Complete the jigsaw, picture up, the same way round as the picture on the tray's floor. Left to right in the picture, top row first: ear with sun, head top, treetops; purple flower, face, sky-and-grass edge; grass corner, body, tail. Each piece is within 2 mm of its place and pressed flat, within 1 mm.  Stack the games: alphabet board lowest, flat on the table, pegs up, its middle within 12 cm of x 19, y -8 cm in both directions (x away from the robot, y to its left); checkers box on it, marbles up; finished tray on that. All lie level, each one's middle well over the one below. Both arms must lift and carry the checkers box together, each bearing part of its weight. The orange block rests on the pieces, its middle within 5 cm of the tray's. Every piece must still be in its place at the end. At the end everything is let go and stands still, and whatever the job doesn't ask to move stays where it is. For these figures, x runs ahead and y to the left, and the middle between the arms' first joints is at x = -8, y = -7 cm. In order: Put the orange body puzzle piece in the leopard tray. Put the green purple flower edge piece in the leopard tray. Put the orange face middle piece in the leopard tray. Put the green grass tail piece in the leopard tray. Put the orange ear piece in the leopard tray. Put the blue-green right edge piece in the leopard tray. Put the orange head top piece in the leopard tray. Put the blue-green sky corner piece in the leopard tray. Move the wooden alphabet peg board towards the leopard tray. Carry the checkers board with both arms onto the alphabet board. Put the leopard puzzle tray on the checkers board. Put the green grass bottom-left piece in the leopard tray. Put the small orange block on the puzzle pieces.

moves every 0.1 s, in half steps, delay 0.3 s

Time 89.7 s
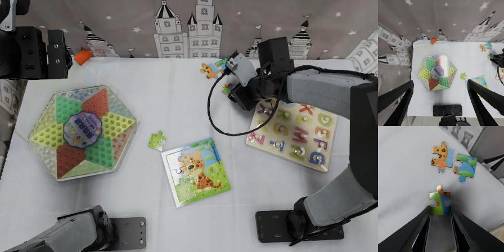C570 R533670338463586536570500572038 L438595313498588547600500505098

R500488500503500502507
R498472506508500503500
R499452502515500503500
R498434499521500505500
R496414499521496505500
R492402504521494505500
R484412488515482503500
R475420472514470505500
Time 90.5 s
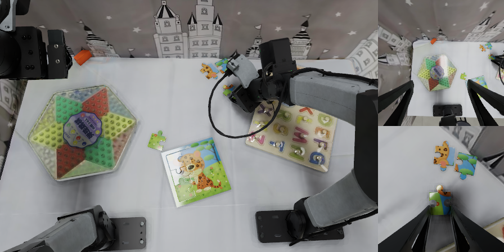C570 R534667336463586536570500572038 L438595313498588547600500505098

R467436454514456505500
R460450439512446504500
R455462428512440504500
R457472420509438504500
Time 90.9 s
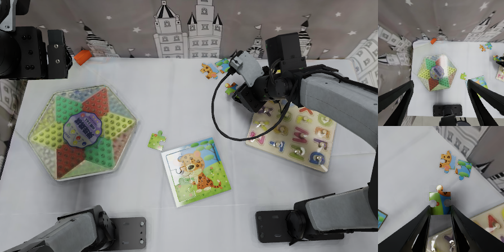C570 R534659332462586535566499575038 L438595313498588547600500505098

R458476415509438504500
R458476415510438507500
R458476415510438507500
R460478415510438507500
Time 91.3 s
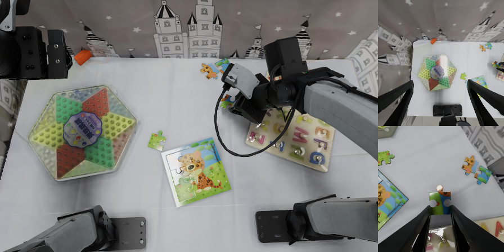C570 R529657321455586523545499589038 L438595313498588547600500505098

R460478415510438507500
R462480413510438507500
R463480414510438507500
R463482414509440509500
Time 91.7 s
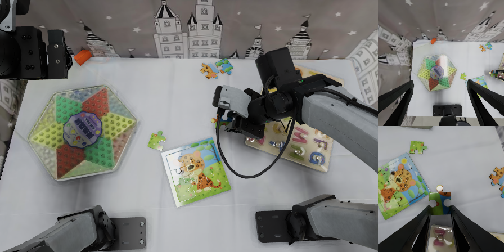C570 R525656308451587509518500598038 L438595313498588547600500505098

R467496419509444509500
R470506429509450509500
R477506449507462510500
R480510476509476511500
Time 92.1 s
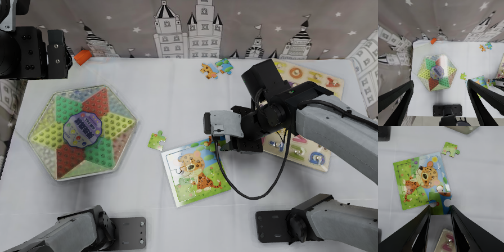C570 R520656295452587495489500599038 L438595313498588547600500505098

R483514493509486514500
R482518497508490513500
R480516500508490513500
R478510506509492514500
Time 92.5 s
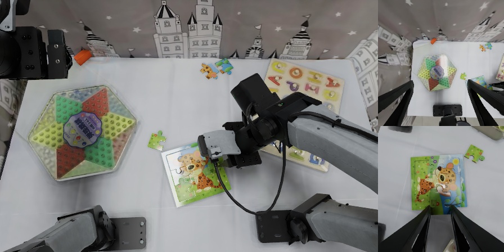C570 R519660287454588486473501596038 L438595313498588547600500505098

R478502506509492514500
R479502505509494514500
R479502505508494513500
R482506504508494513500
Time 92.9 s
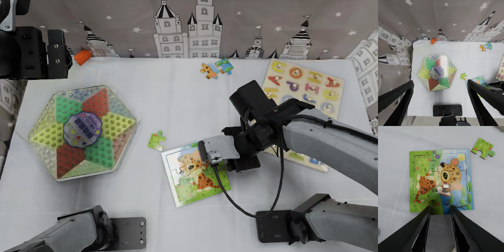C570 R519664286454588485472501596038 L438595313498588547600500505098

R482506504506494512500
R482500504506494512500
R482494504508494513500
R482490504508494513500
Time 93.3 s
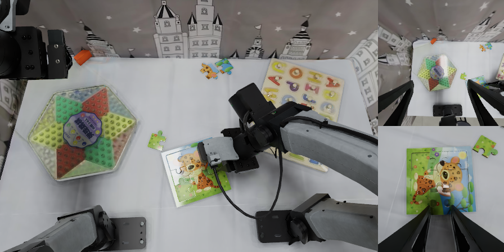C570 R519666286454588486472501596038 L438595313498588547600500505098

R483490503506494512500
R483488503506494512500
R483488503506494512500
R484490501505494511500
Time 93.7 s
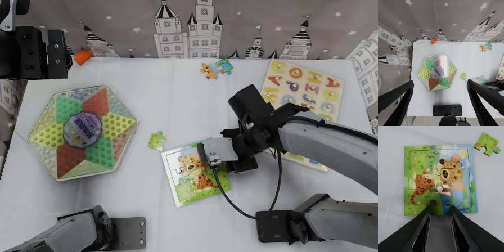C570 R519668286454588486471500596038 L438595313498588547600500505098

R489490502504496508500
R493492503504498505500
R496494502
hold
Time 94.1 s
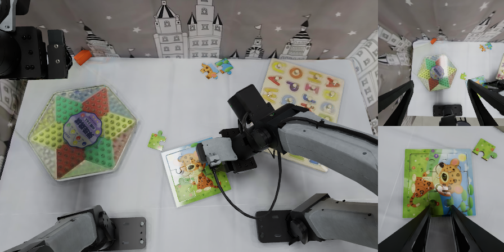C570 R517667286451586486470498595038 L438595313498588547600500505098

hold
hold
hold
R502506497497502498500
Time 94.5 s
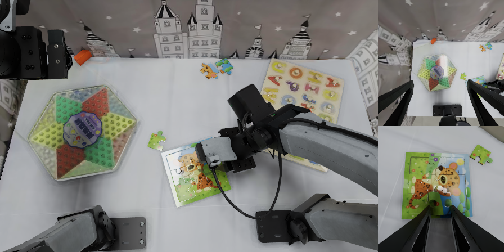C570 R516666287450585487469496595038 L438595313498588547600500505098

R504512495494502495500
R505516494492504494500
R506520492489504495500
R505518494490504493500
R504514495492504494500
R504510498494504495500
R503508500495502496500
R504508498495502496500
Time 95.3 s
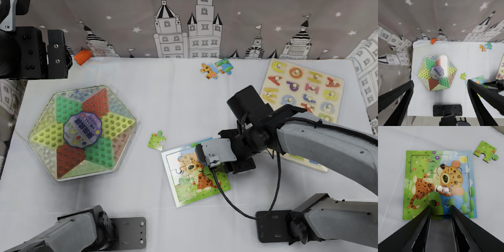C570 R517668286451586485469499595038 L438595313498588547600500505098

R503508500495502496500
R503506500
hold
hold
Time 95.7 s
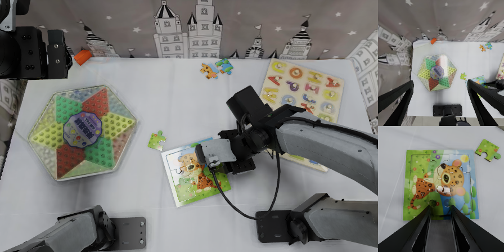C570 R517668285451586484469500595038 L438595313498588547600500505098

R499498504
R499498504
R499498504
R499498504
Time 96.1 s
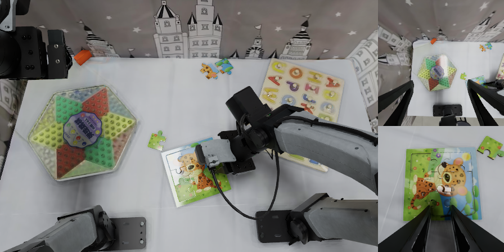C570 R517669285452586483470502595038 L438595313498588547600500505098

R499498504
R498498503
R498498503
hold
hold
hold
hold
R502500501
R505502504500502500500
R503502502
hold
hold
hold
R504502501
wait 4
R500500497
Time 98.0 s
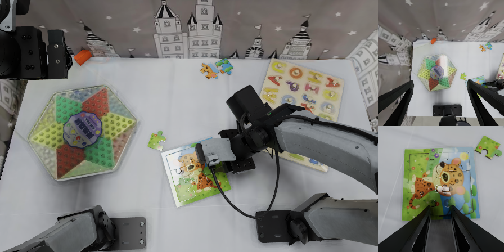C570 R517669286452586484470501596038 L438595313498588547600500505098

R498500496
R498500496
R498500496
R498500496
R499500494
R498500496
R500500497
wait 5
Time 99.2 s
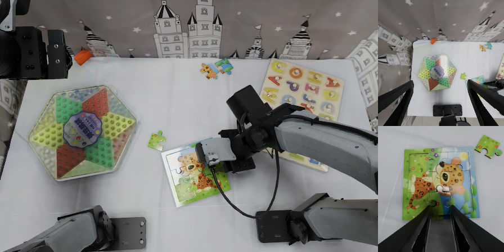C570 R517669286452586484471502596038 L438595313498588547600500505098

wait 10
R500500500500500500514
R500500500500500500514
R501500498500500500509
hold
hold
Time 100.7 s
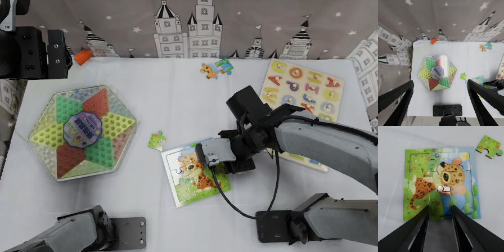C570 R517669285452586484471502596047 L438595313498588547600500505098

hold
hold
R496492505503500502500
R494484508506500505500
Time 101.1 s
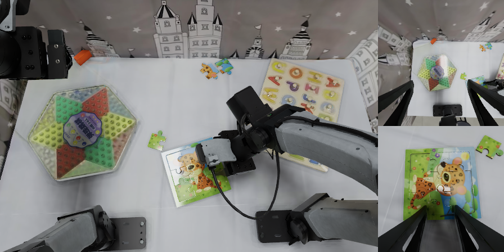C570 R517669285452586484471502596051 L438595313498588547600500505098

R496458505521500512500
R499438502532500521500
R502430501525504516500
R501436506511508508500
R501460516498520499500
R500472527494530498500
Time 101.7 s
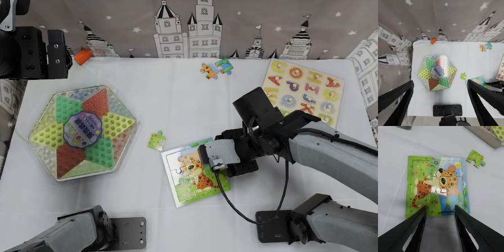C570 R517662286445583494471488595051 L438595313498588547600500505098

R498480540496542499500
R495484551497550500500
R493484561499554502500
R489484566500556503500
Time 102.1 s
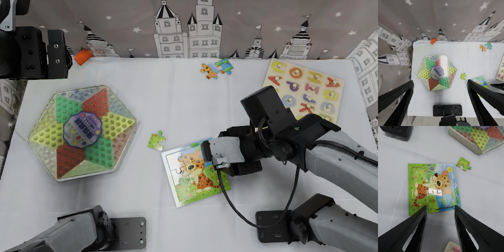C570 R517656287444583500480486597051 L438595313498588547600500505098

R490486569502558504500
R488486571502560504500
R488486571502560504500
R490488572501560506500
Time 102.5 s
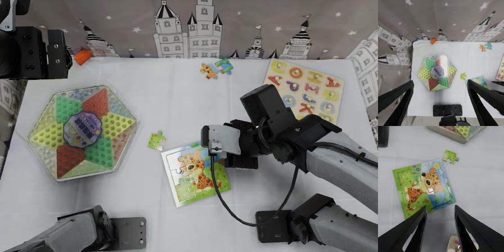C570 R517656292446584511503490599051 L438595313498588547600500505098

R491486575503560507500
R488484578505562506500
R485480578507562507500
R486476581507562507500
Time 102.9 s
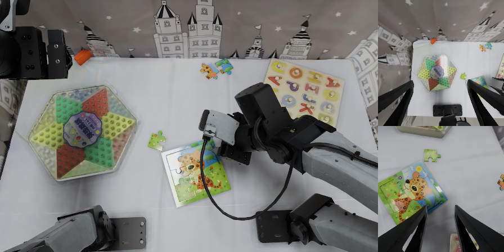C570 R517656298452585522529492595051 L438595313498588547600500505098

R488476582509562509500
R488476582509562509500
R489476581510562510500
R490476579510562510500
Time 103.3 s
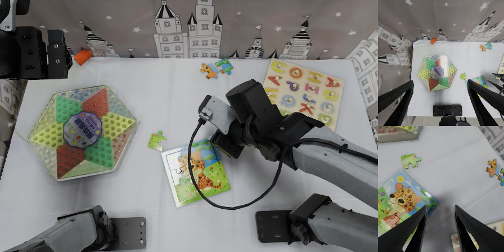C570 R517657305460585533554493584051 L438595313498588547600500505098

R490476579510562510500
R490476579510562510500
R491476577511562508500
R492478576511562508500
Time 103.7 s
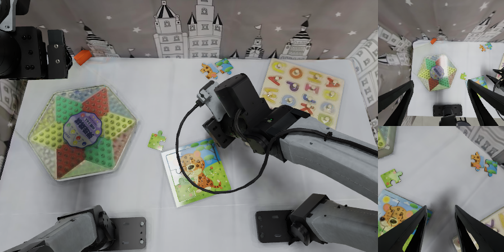C570 R516657312469585542574494567051 L438595313498588547600500505098

R495480575511564508500
R497482572511564508500
R500484569511564505500
R502486566509562504500
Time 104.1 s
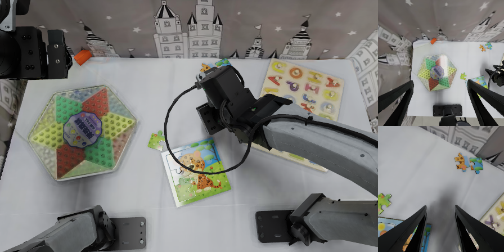C570 R515656320480584550590495544051 L438595313498588547600500505098

R503486564509562504500
R506488564509562504500
R508490560510562503500
R508492557509562501500
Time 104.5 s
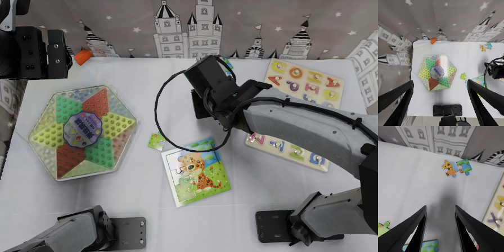C570 R513655329493583555598497518051 L438595313498588547600500505098

R509494556510562500500
R509494556510562500500
R513496554508562499500
R514496552510562497500
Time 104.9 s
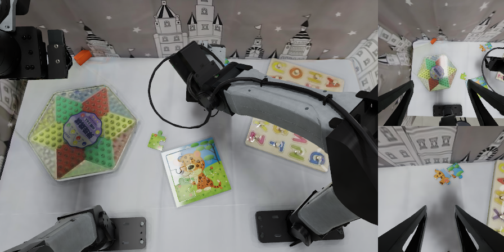C570 R513655336506583556600499490051 L438595313498588547600500505098

R518496550508564496500
R522498548509564494500
R525500548507564493500
R527502544507562493500
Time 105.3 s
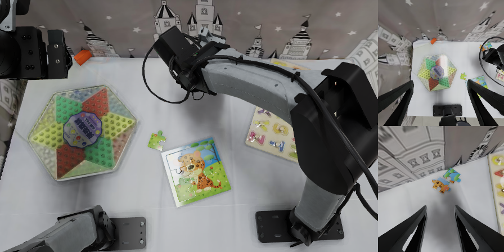C570 R511654344519582554593502464051 L438595313498588547600500505098

R531518542507560490500
R536534539505556489500
R537532524504542488500
R537536514504528488500
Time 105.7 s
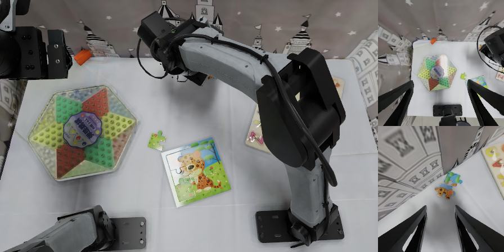C570 R508654351531582549580505440051 L438595313498588547600500505098

R533532509504518488500
R527530514505514489500
R525538516504510488500
R524536518504508488500
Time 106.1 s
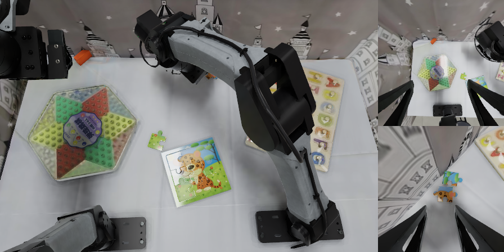C570 R509659354539582542568505427051 L438595313498588547600500505098

R523526519505508489500
R524524518505506489500
R524526518505506489500
R524530515505506489500
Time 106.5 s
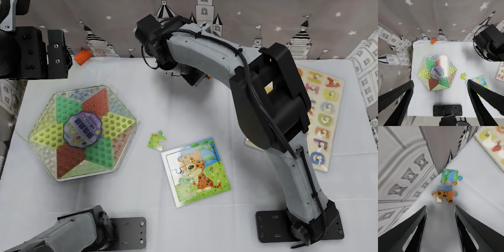C570 R509662354541582541566505425051 L438595313498588547600500505098

R525534513504504488500
R525530513505504486500
R525524513505504486500
R524518515504504488500
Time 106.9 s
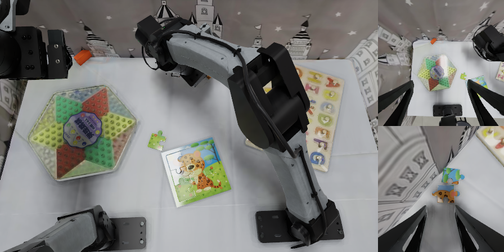C570 R509663354540582541565506424051 L438595313498588547600500505098

R525516513504504488500
R525516513504504488500
R525518513504504488500
R522516511503504490500
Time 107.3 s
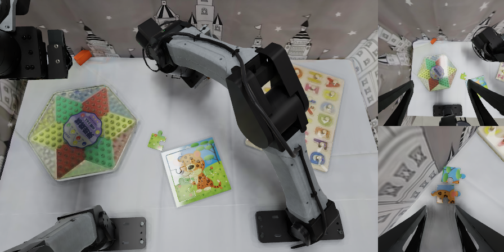C570 R509665354541581542565506424051 L438595313498588547600500505098

R517510507501502491500
R508500503
R502496501
R498496499
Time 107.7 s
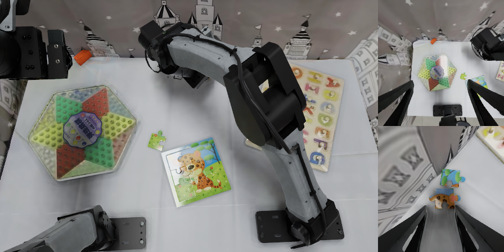C570 R512667355545579542564504423051 L438595313498588547600500505098

hold
hold
hold
hold
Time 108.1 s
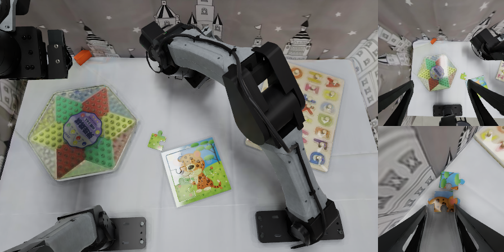C570 R513667356546578542564504423051 L438595313498588547600500505098

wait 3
R502502497
R507508497498502499500
R509512494
R505512496498502499500
R508516496
R504514498498502499500
R504516498
R503514500
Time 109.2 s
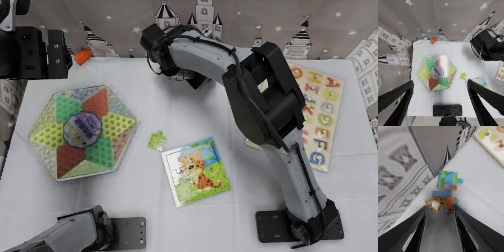C570 R513668355547578541564502423051 L438595313498588547600500505098

R503514500
R503514500
R503512500
R503512500
R503512500
R502508501
R502504501
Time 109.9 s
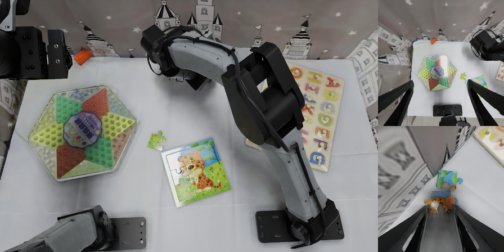C570 R514669355547578541564502423051 L438595313498588547600500505098

hold
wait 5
R500502500498500499483
R500504500498500499483
R500502500497500500491
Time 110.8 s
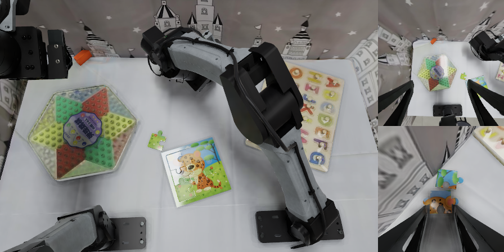C570 R514670355548578541563502423051 L438595313498588547600500505098

hold
hold
hold
R496484502502500504500
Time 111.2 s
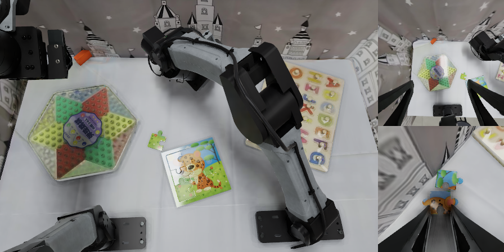C570 R514670355548577541563501423038 L438595313498588547600500505098

R494464505507500507500
R496450502509500509500
R497434500512500511500
R495414494512498511500
R491394491512494511500
R484392471511482508500
R481402447508470506500
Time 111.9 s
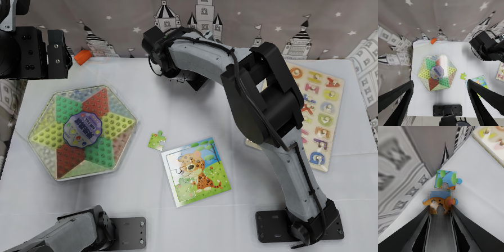C570 R515669355548578540563501422038 L438595313498588547600500505098

R479426423505458504500
R464442417506448505500
R463452446508458506500
R461456452511458508500
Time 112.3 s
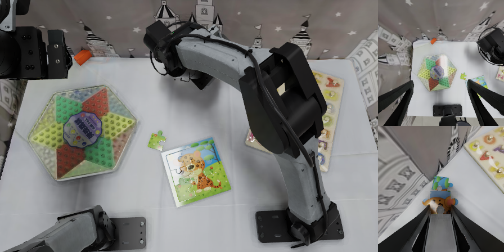C570 R516660350544578544567503426038 L438595313498588547600500505098

R461458448511456508500
R471460455511464508500
R463456446510458510500
R458456445512454511500
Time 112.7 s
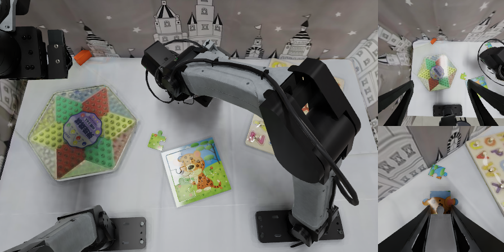C570 R514659338536578551581501441038 L438595313498588547600500505098

R468462452510462510500
R464460444510458510500
R459462441510456510500
R469466448509462509500
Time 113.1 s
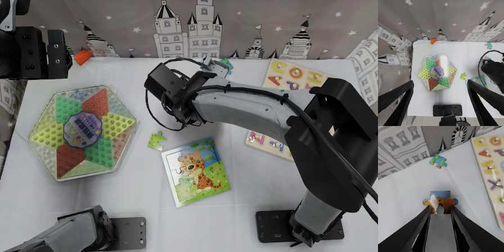C570 R513658327526579556590500457038 L438595313498588547600500505098

R465464443507458510500
R466464438509456511500
R473468448507464510500
R466466438507458510500
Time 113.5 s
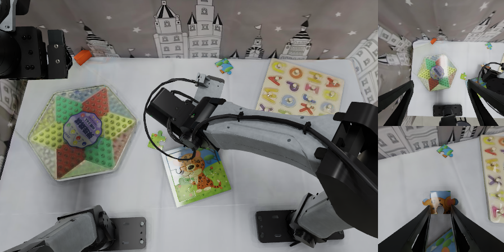C570 R510658318515579559597500475038 L438595313498588547600500505098

R464468434509456511500
R472472443509464509500
R470470436507460510500
R466472434507456510500
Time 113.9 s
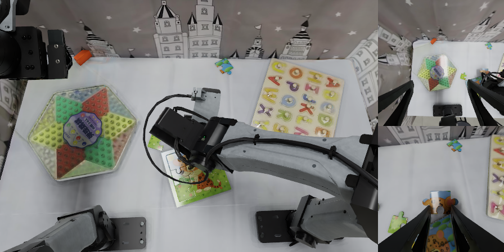C570 R508657309504579561600501493038 L438595313498588547600500505098

R475474445507464510500
R472486443506464512500
R472496450506468512500
R475500452505470511500
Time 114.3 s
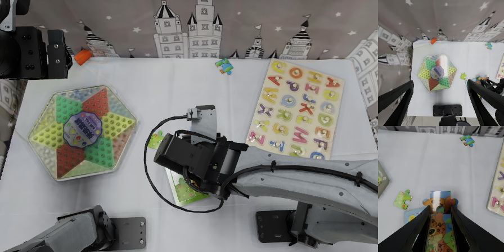C570 R506657298492579561599500512038 L438595313498588547600500505098

R473502468505478514500
R473502486506486516500
R476504492506490516500
R476504492505492514500
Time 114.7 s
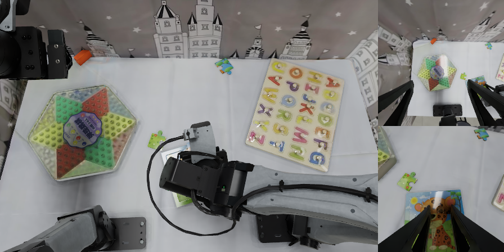C570 R506660291485579559597499526038 L438595313498588547600500505098

R475502494503492512500
R476496492503492512500
R479494495503492512500
R482498494505494511500
